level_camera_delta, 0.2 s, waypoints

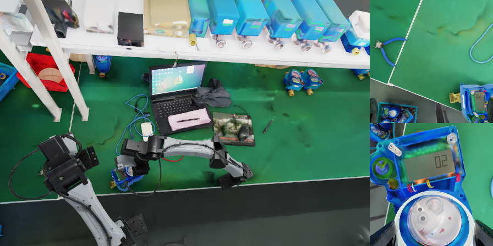R -72 958 267, -35 93 -11, -32 0 95, 68. L -261 770 232, -23 87 44, 89 1 45, 98. Camera 1095, 15 87 47, 99 -17 0

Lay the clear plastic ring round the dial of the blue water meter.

R502509502500503499494 L500500500500500500500
